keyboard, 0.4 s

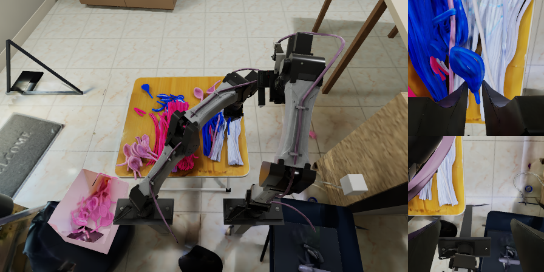R 218 589 460, 0 87 49, 100 -1 0, 87. L 90 800 545, -8 94 34, 99 11 -5, 17. Camera 914, -2 87 50, 100 2 0

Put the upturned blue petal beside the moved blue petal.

L> a42 r29 w17 q5 l3 x1
